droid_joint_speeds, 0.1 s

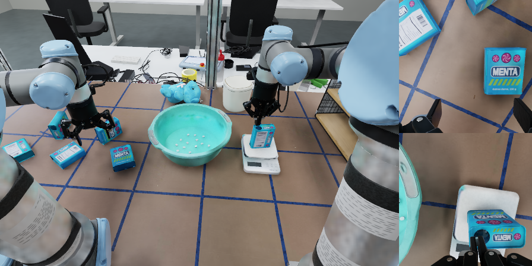R joints 95 -76 101 -115 -90 -5, 542 -192 157, -1 -1 -100, 17 -98 1, 6. L joints -72 -82 -127 -61 90 -9, 407 368 142, 0 0 -100, 45 -89 0, 87. Camera -111 -18 674, 74 5 -67, 7 -100 1

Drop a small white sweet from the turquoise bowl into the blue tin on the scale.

[0.01, 0.01, 0.00, -0.02, 0.00, 0.02, 1.00, 0.00, 0.00, 0.00, 0.00, 0.00, 0.00, 0.01]
